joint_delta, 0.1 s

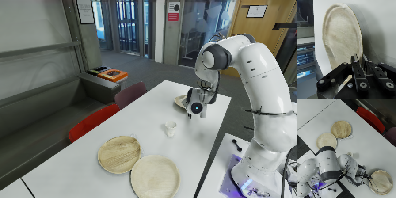R joints -14 39 -19 -123 -145 148 89, 469 -399 28, 38 -73 -58, -26 51 -82, 13. Camera 131 587 717, 53 -67 -52, -79 -62 1

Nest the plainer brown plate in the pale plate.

R497506501509502503498487
